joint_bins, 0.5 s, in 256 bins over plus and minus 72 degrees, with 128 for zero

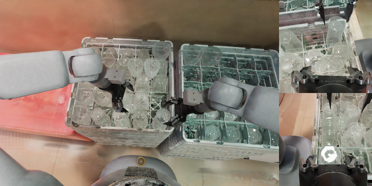R joints -103 -38 60 124 68 -18 -33, 324 -83 847, -1 50 -87, 100 3 0, 75. L joints 108 48 -70 -114 -68 21 39, 367 63 858, -6 -42 -91, -99 14 0, 96. Camera 124 6 1590, 36 3 -93, 8 -100 0

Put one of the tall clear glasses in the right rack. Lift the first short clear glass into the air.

125 127 129 128 128 128 131 46 129 130 129 128 127 128 126 85
